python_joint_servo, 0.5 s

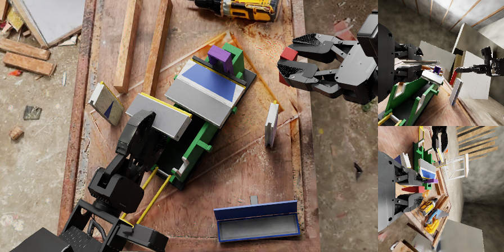R joints -13 -77 46 -114 -59 -2 1, 469 -218 164, 70 57 -42, 63 -77 0, 22. L joints -31 57 -78 -110 -24 7 29, 438 47 160, 73 -68 -3, -24 -22 -94, 15. Camera 141 -52 849, 36 5 -93, -29 -94 -17
right.servo_j([-0.230, -1.346, 0.802, -1.997, -1.038, -0.039, 0.019])
right.gripper.move(0.022)
left.servo_j([-0.534, 0.992, -1.367, -1.920, -0.425, 0.128, 0.505])
left.gripper.move(0.015)

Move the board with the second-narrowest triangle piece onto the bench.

right.gripper.move(0.006)
left.servo_j([-0.511, 1.064, -1.310, -1.865, -0.060, -0.166, 0.483])
left.gripper.move(0.000)
